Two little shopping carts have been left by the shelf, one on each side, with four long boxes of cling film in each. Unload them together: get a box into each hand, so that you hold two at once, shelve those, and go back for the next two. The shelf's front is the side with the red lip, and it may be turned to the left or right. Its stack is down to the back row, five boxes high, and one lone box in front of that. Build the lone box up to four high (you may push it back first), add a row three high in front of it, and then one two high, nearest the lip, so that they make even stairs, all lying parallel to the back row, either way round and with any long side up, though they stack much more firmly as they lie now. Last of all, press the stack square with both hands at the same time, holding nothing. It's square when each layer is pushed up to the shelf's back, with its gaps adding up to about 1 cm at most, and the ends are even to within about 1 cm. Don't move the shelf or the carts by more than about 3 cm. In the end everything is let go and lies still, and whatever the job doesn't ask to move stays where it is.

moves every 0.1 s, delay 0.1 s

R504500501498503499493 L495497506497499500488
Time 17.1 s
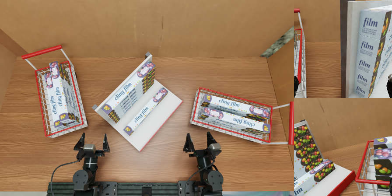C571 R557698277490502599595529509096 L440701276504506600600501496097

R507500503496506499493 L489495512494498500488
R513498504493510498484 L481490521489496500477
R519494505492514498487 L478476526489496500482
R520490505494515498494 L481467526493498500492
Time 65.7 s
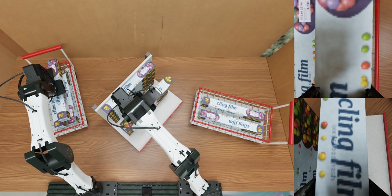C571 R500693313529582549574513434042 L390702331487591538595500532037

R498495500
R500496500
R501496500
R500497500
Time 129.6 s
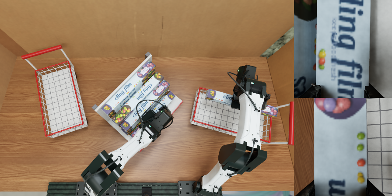C571 R612701312545589501470516406037 L506731306500583556568541439037

L488501503501500503490
L488500502501500503490
L492499500499500501490
L496499498497500498490
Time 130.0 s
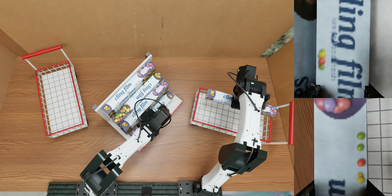C571 R612701312545589501470516406037 L505731307501583555568540439037

L502499494494500494490
L507498491492499491490
L513498489490499488490
L519497489490499485490
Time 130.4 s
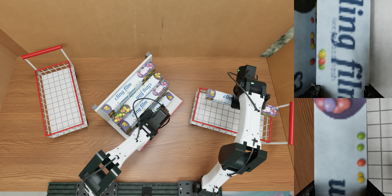C571 R612701312545589501470516406037 L505732304504587550569534436037

L521504490490499485490
L522510490491500486490
L519508492493501489490
L515508493495501493490
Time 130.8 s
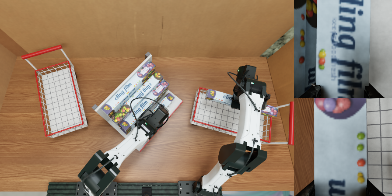C571 R612701312545589501470516406037 L507733303511589544573524435037

L511507495496500495490
L509507496497500496490
L509507496497500497490
L508507496497500497490
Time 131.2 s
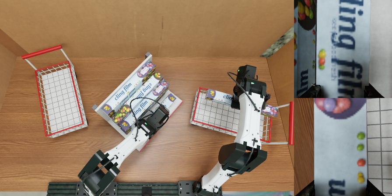C571 R612701312545589501470516406037 L509733302514589543573520435037

L507507496497500498523
L506507497498500499523
L504505498499500499519
L502504499
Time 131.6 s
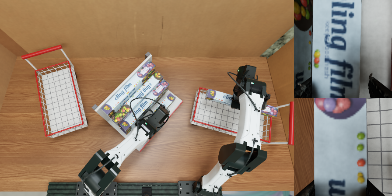C571 R612701312545589501470516406037 L510733302515589542574518435058

L501504498
L500503498
L501499500
L502494501
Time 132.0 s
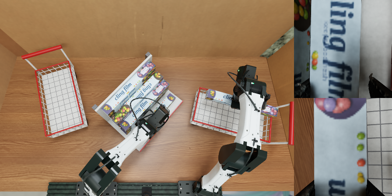C571 R612701312545589501470516406037 L510734302515590542574517435058

L502487502
L503479502
L503467502
L503457502
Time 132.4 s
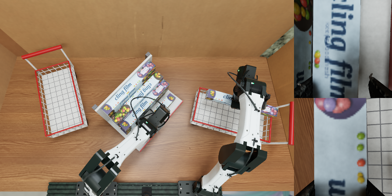C571 R612701312545589501470516406037 L510732302514591540574517435058

R492496498500497500490 L505454494503501500485
R485491496500493500490 L507453486505501500485
R474485495501489500490 L508459474507500503461
R466474494503485500490 L506465468509499505468
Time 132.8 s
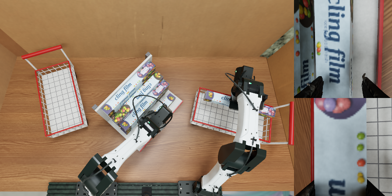C571 R608704311544590498474511404037 L511724296511592537572519433026

R464466494505484500490 L503471467510497507486
R462466495506483500490 L492478465510496509487
R460472493504482501490 L482484464509494511487
R459477493503482501490 L476488464509494512500
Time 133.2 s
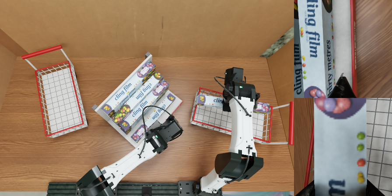C571 R598697309544590507488513402037 L514719284505591542569527433000

R457480493503482501490 L472489467510494513500
R456481493503482501490 L468490468510494513500
R456481493503482501490 L466490470511493513500
R456483493503482501490 L464491472511493513500
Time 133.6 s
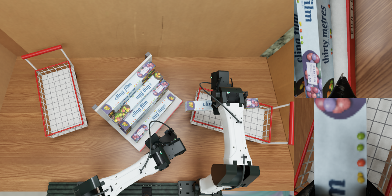C571 R582693308542589515508513401037 L507718270489588547565542436000

R456485492503483501490 L463492473512493512500
R455486491503483502490 L462493474512494512500
R470488494503488502490 L473491485511495507500
R470489494503488502490 L474492487511495506500
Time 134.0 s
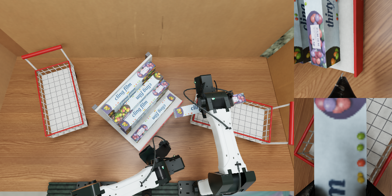C571 R568692306539589522525513404037 L498719259475582551560555441000

R466491494502487501490 L469493484510495508500
R458491493503485501490 L464495478510495510500
R469490494503489501490 L475494487509496505500
R471491494503489502490 L480496493509497503500
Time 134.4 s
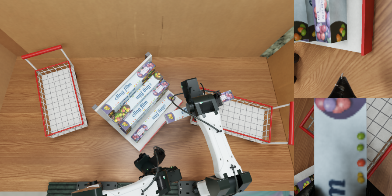C571 R556692305536590526538512408037 L490719253465576554555564446000

R467492495503488502490 L481497494508497503500
R460494494503486502490 L478498492507498505500
R470493496504490502490 L484497495506499503500
R471496497504490502490 L488496500505499502500
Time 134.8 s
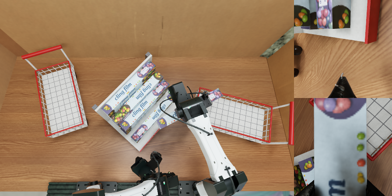C571 R545693303533590530549511413037 L486720250461573556555567450000

R467499497504489502490 L491494502505500501500
R460501496503487502490 L491494503504501502500
R470498497503491502490 L491494503504501502500
R472503498502492502490 L491494503504502503500
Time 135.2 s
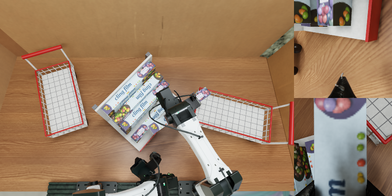C571 R534694302528589535558513420037 L486720250460572557555568452000

R468510499502491501490 L493494502503501501500
R461516498501489501490 L497495502
R472513498500492500490 L498497501
R475517499500493500490
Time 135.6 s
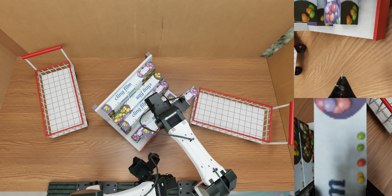C571 R524698301524589538566513426037 L484719250461570559555570453000

R474518500501493501490
R473520500500493501490
R476519498499493500490
R484511500500495500490
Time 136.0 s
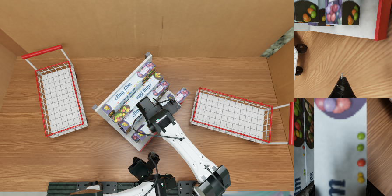C571 R517704301522589539570514430037 L484719250460570559554570454000

R487510501500496501490
R489510502501497501490
R490512501500497501490
R491512500500497500490
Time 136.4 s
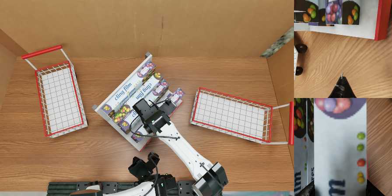C571 R514708301521589540572514432037 L484719250460570559554570454000

R491510501
R491509502
R491508502500497501490
R492508502
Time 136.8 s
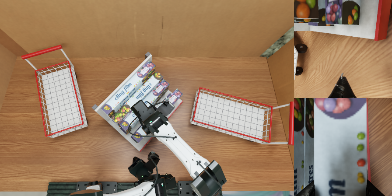C571 R513711301521589540573513433037 L484719250460570559554570454000

R493506501
R494504501
R494502501
R495501501
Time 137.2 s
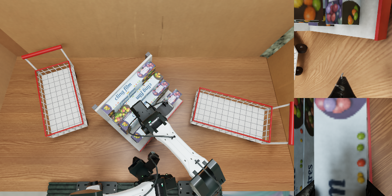C571 R512712301521589540573513433037 L484719250460570559554570454000

R495501501
R495501502
R496501501
R497501500
R497501500
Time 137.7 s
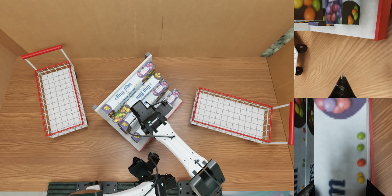C571 R512712301520589541574514434037 L484719250460570559554570454000

hold
hold
hold
hold
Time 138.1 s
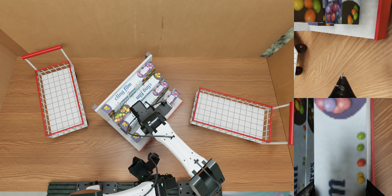C571 R511712301519589540574514434037 L484719250460570559554570453000

hold
R498508502499500501490
R496517504498499502490
R497527502
R501534498497499500490
R504524497
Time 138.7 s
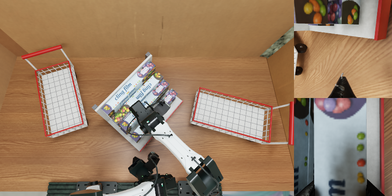C571 R508719302516590541574516435037 L484719250460570559554570453000

R505512497
R503502499
R502500500
R502500500
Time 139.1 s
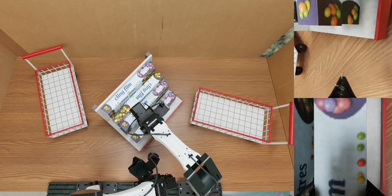C571 R509722302516590539575515435037 L484719250460570559554570453000

R503500500
R502500500500501500524
R502500500500501500524
R502500500500501500519
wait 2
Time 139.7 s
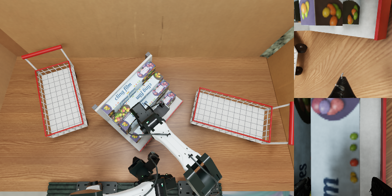C571 R509722302516590539575515435059 L484719250460570559554570453000

hold
R501496500
R501493501
R501485501
R500477502
R497463504
R497452506503500502500
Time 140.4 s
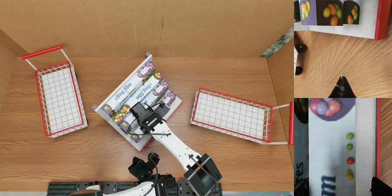C571 R510720300518591537575511435059 L484719250460570559554570453000

R496455507504500503500
R503456507508497504460
R513455505510494503460
R527465506513489503463 L502506504501503500500
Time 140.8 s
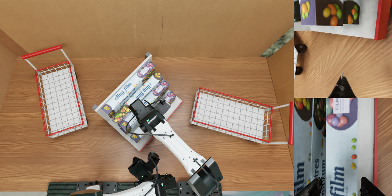C571 R510708301516590540576515437020 L484719250460570559554570453000

R535479508516485502481 L503511508502506499500
R539503509513484500500 L506518516503510499500
R535518509509482498500 L508520522505512500500
R527523507505482499500 L506517525505512503500
